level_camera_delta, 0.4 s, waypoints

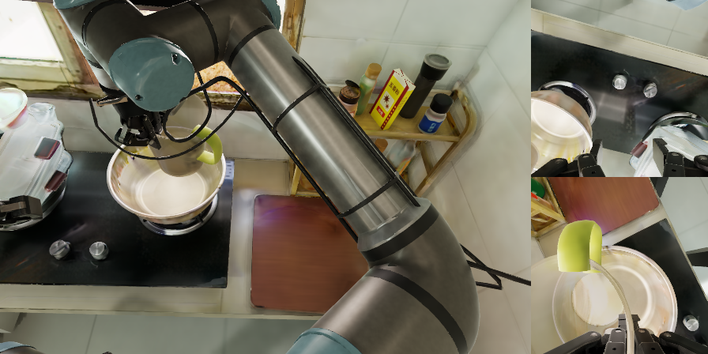R -173 502 419, 5 99 10, -44 11 -89, 6. L -367 512 255, -3 89 45, -96 10 -25, 56. Camera 919, 6 82 57, 100 -7 0

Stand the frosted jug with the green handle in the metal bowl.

R462509494500493500494 L500500500500500500501
